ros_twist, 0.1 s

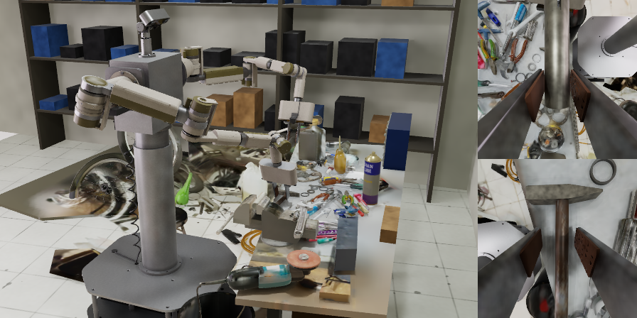R 517 137 29, 5 35 -94, 99 -14 0, 42. L 508 322 211, 0 -42 -91, -100 0 0, 30. Camera 984 -1678 867, -32 88 -34, 94 34 0

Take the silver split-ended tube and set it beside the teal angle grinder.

right_twist: {linear: {x: 0.000, y: -0.066, z: 0.219}, angular: {x: 0.00, y: 0.00, z: 0.00}}
right_gripper: {position: 0.065}
left_twist: {linear: {x: 0.000, y: 0.000, z: 0.000}, angular: {x: 0.00, y: 0.00, z: 0.00}}
left_gripper: {position: 0.000}
